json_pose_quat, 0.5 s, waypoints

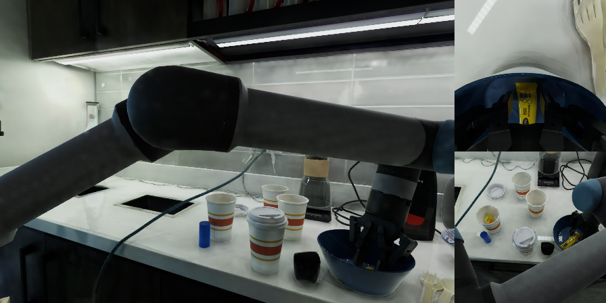R 769 -176 27, -29 6 -96, -19 -98 0, 37. Camera 253 -410 308, 53 84 -10, 85 -53 3
{"arm": {"position": [0.769, -0.176, 0.027], "rotation": [0.014, -0.984, 0.092, 0.148], "gripper": 0.037}}

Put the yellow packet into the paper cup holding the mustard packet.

{"arm": {"position": [0.770, -0.177, 0.028], "gripper": 0.000}}
